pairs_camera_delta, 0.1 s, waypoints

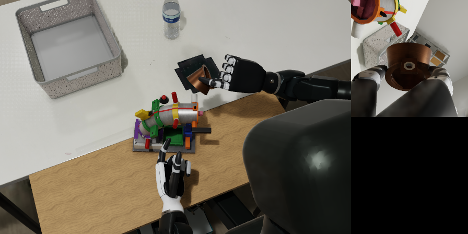R 76 -101 983, -93 -2 36, -36 4 -93, 59, tips -19 33 218, -13 105 212, -21 60 145, -42 70 137, -64 81 133. L -2 76 963, 7 -95 -31, -30 -32 90, 79, tips 21 64 187, 14 161 182, 26 99 132, 45 106 120, 66 117 112. Camera 1107, 0 -48 -88

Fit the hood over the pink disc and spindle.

R: position x=-10 y=+25 z=-18 rotation rx=-2.5 ry=-4.9 rz=+2.1 grip=-45 thumb thumb_x=+0 thumb_y=+0 thumb_z=+0 index index_x=+0 index_y=+0 index_z=+0 | L: position x=+0 y=+0 z=+2 rotation rx=+0.2 ry=-0.3 rz=+0.1 grip=+7 thumb thumb_x=+0 thumb_y=+1 thumb_z=+0 index index_x=+0 index_y=+0 index_z=+0
